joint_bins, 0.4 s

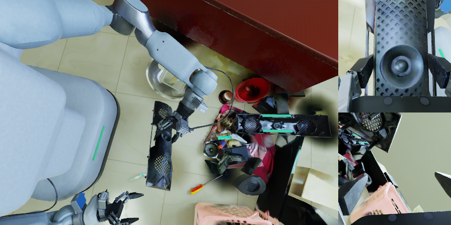R joints -108 65 22 101 -59 28 39, 307 -169 337, 90 41 13, 9 -49 87, 101. L joints 36 -47 16 -77 -29 21 84, 324 72 286, -36 -84 -41, -84 9 54, 73. Camera 357 65 1002, -5 19 -98, 97 23 0

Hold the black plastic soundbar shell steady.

166 110 116 96 44 112 189 255 130 144 134 124 99 128 131 145
